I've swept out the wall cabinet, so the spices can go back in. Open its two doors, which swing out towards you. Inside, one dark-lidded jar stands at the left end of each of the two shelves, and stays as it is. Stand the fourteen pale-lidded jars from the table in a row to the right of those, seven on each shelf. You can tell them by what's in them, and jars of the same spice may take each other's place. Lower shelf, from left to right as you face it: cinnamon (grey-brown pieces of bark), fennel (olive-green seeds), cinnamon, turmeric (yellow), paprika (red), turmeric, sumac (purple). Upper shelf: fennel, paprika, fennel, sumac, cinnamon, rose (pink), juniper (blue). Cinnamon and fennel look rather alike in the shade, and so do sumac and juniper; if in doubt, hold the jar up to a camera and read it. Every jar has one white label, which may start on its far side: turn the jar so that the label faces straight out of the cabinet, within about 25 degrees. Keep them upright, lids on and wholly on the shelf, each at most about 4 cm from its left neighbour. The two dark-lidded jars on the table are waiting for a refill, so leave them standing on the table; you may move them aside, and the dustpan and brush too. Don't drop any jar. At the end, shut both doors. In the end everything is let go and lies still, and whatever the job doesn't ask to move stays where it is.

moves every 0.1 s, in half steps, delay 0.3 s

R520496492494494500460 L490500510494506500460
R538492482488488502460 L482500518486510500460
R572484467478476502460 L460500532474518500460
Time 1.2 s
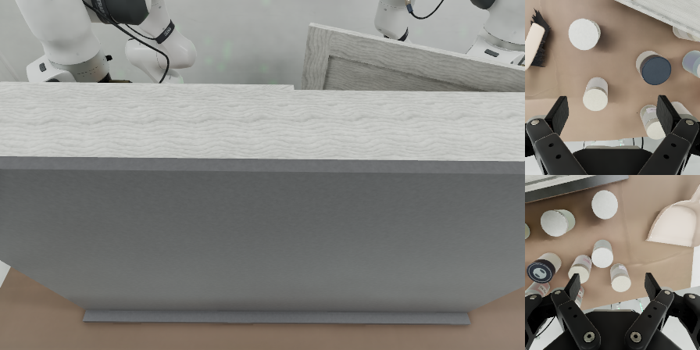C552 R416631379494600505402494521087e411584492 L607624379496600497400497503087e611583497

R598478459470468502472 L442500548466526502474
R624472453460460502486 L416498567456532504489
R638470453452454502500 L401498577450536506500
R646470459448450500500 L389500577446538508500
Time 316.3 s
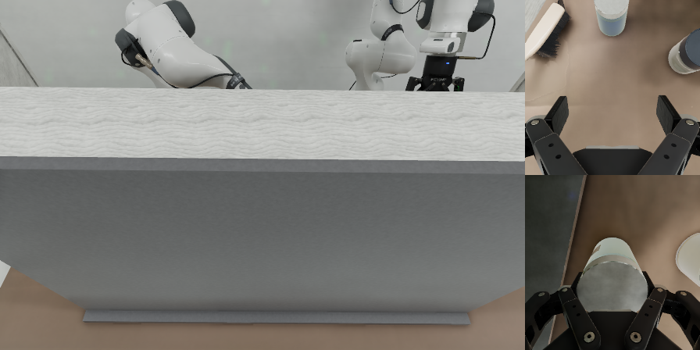C552 R499700359500600501468499595077e429610455 L622653420500588453400500501088e631606570

R428394547498460500490
R404396565498444500490
R387396577498432502490
R379402583498416502490
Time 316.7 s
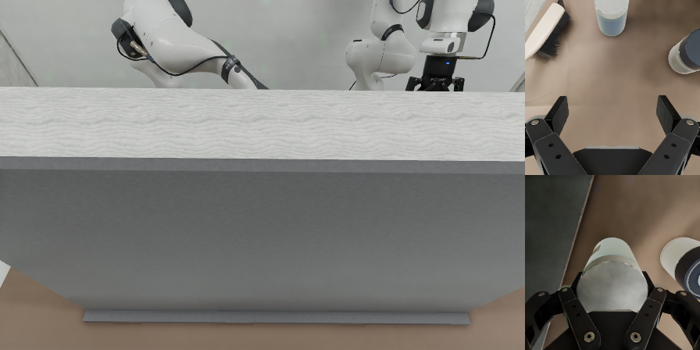C552 R495687361501600501459500591077e427605460 L622653420500588453400500501088e631606570

R379410583496408504490
R394434571496400504490
R408456561496396504490
R430486542496390502490
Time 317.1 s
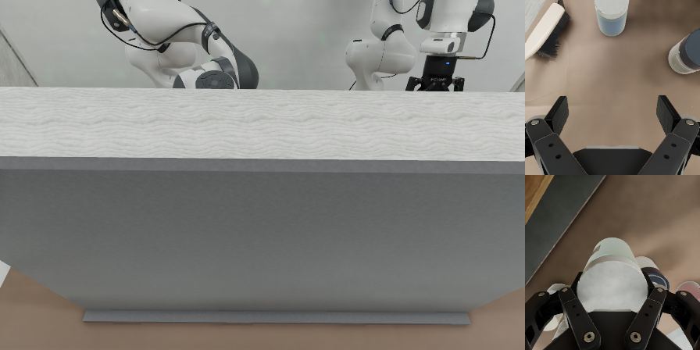C552 R481671369502600501429500570077e420594471 L622653420500588453400500501088e631606570

R444508528498388502490
R462534510498386500490
R478550494496384500490
R492564482494384498490
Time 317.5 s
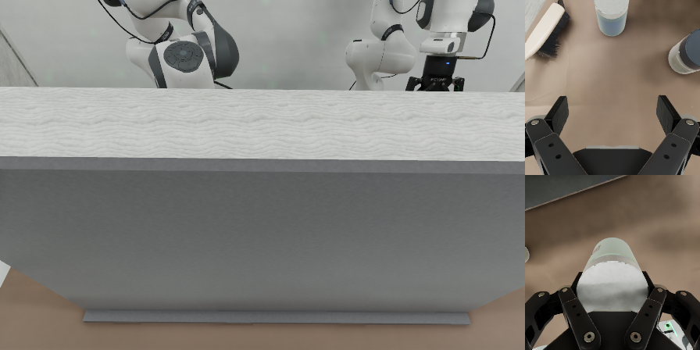C552 R467664377501600501402500521077e416587484 L622653420500588453400500501088e631606570

R500574472494384498490
R502576466494388500490
R502576460494394500490
R500568458494406502490
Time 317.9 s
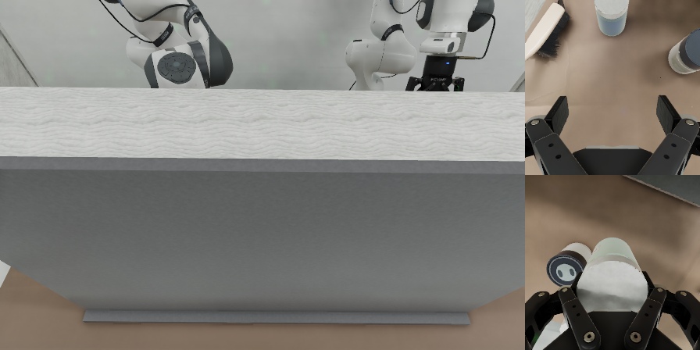C552 R463673378501600503411502455077e415587484 L622653420500588453400500501088e631606570

R500558458492418502490
R500544462492436504490
R498532468492448504490
R498516474492466504490
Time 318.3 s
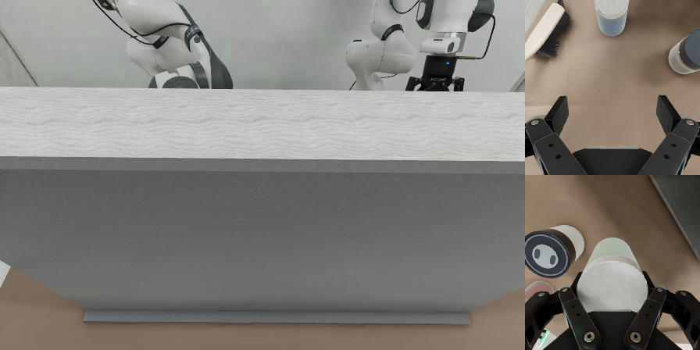C552 R463684375502600504444504417077e414589480 L622653420500588453400500501088e631606570

R498506476492480504490
R498500476492490504490
R498498478492494504490
R496498478492494504490
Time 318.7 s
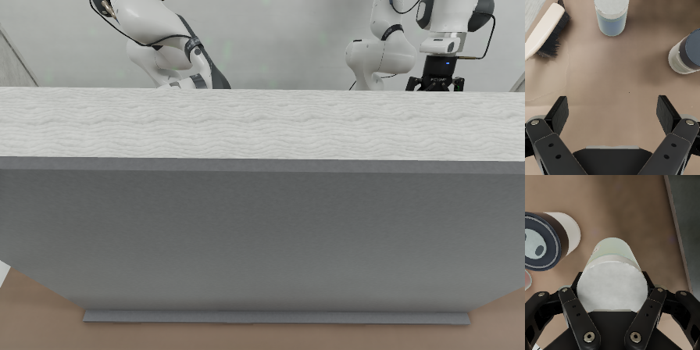C552 R464688374502600504460504408077e414590476 L622653420500588453400500501088e631606570

R496498476492494504490
R498500480494496502490
R500500486
R502502490
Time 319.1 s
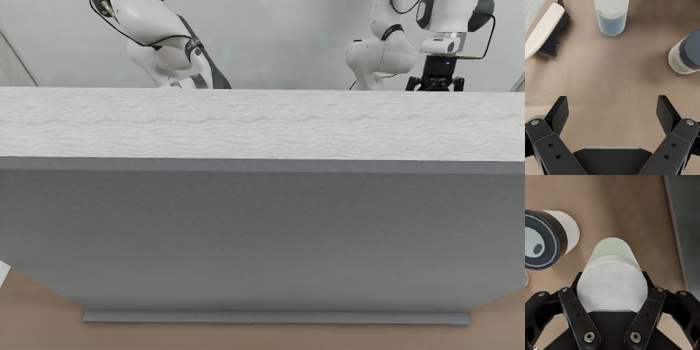C552 R463688373501600503462503407077e414590476 L622653420500588453400500501088e631606570

R502500494
R502498496
R502498498
hold
